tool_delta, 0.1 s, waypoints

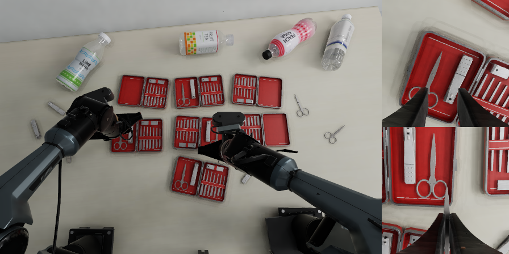R 95 635 90, 1 99 17, 100 -1 -1, 5. L -220 634 148, -7 99 9, 92 3 38, 28. Camera 702, -1 97 24, 100 1 0

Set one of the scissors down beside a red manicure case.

R476440493501501498495 L539459505501501485499
